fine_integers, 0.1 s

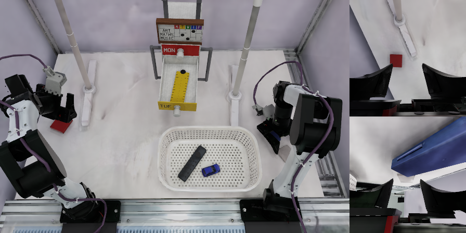R 236 -399 28, -23 -12 -97, 47 -88 0, 80. L 341 427 135, 64 -22 -74, -34 -94 -3, 87. Camera -175 0 944, 51 2 -86, 0 -100 -2
23617,-39893,2792,29603,7388,-3907,8000,34089,42670,13542,27874,-5090,10960,8687

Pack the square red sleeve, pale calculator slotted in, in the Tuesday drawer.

23617,-39891,2792,29601,7403,-3903,8079,34381,44846,9943,27231,-5511,10964,8744
